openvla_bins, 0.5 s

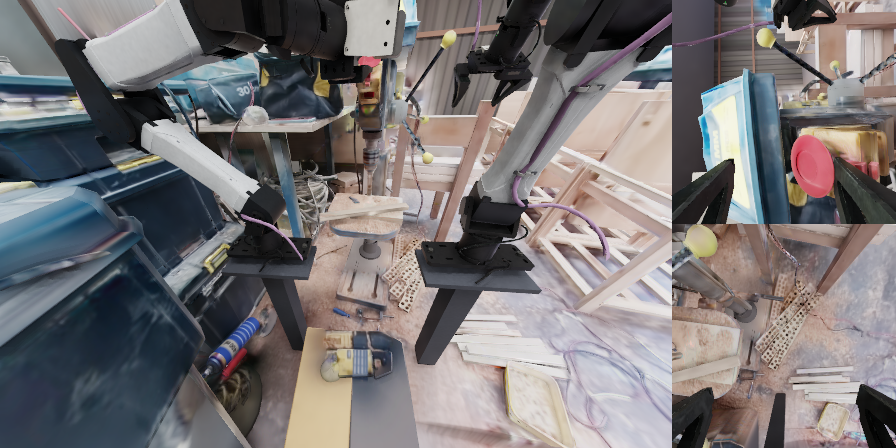R 353 -312 476, 8 46 88, 99 3 -10, 90. L 55 -313 329, 66 -42 63, 0 83 55, 61. Camera 376, -6 -81 -58

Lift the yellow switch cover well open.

128 128 128 128 128 128 255 125 114 116 127 127 127 171
